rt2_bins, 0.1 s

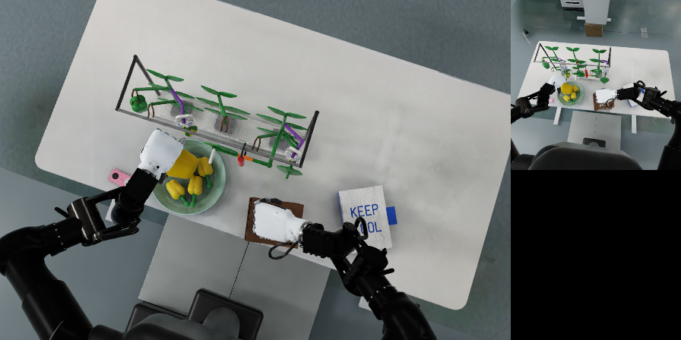R 356 -32 113, 0 0 -100, -22 98 0, 23, tips -26 117 185, -32 166 206, -38 125 157, -59 130 148, -79 136 140. L 416 262 97, 0 -9 -100, 100 -8 0, 88, tips 8 91 194, 5 210 194, 23 127 151, 45 133 146, 66 138 140. Camera 279 -9 1560, 12 5 -99, 35 -94 0

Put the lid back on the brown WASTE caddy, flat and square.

0 127 130 127 128 128 130 236 128 128 128 128 128 128 128 128 128 128 128 128 128 128 128 128 128 128 128 128 128 0 128 128 128 128 128 128 128 128 128 128 128 128 128 128 128
